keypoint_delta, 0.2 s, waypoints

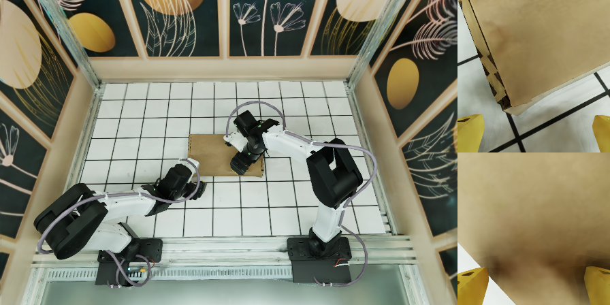R 57 896 464, -23 97 10, 61 6 79, 71. L -135 925 410, 28 72 64, 90 3 -43, 79. Camera 963, 0 87 49, 100 0 0

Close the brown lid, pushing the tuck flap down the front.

R510490510494497490461488525 L499503497510501489504506497
